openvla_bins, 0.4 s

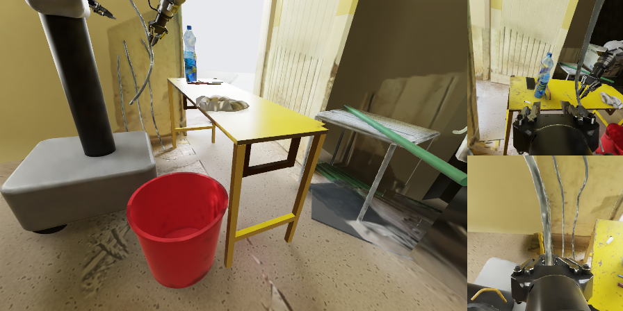R -424 -565 993, -62 46 63, 67 -12 74, 13. L -656 -755 1049, 88 39 28, 20 22 -95, 41. Camera 199, 7 -88 -47

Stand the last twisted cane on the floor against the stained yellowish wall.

100 115 148 148 133 139 0 137 106 113 135 141 131 120
